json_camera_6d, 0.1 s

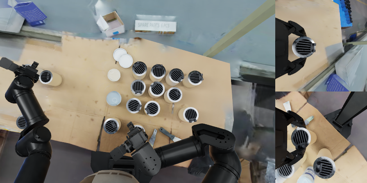R -4 226 884, -1 11 99, -59 -81 9, 82. L -667 -125 999, -51 -20 83, 50 -86 10, 83. Camera 980, 0 -11 -99
{"right": {"position": [-0.004, 0.226, 0.884], "rotation": [-0.810, 0.582, -0.070, -0.586, -0.806, 0.086], "gripper": 0.082}, "left": {"position": [-0.667, -0.125, 0.999], "rotation": [-0.697, -0.471, -0.541, 0.502, -0.859, 0.102], "gripper": 0.083}}

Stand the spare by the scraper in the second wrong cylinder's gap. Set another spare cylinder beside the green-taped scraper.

{"right": {"position": [-0.004, 0.226, 0.884], "rotation": [-0.810, 0.582, -0.070, -0.586, -0.806, 0.086], "gripper": 0.062}, "left": {"position": [-0.668, -0.126, 0.997], "rotation": [-0.697, -0.468, -0.544, 0.500, -0.860, 0.100], "gripper": 0.063}}
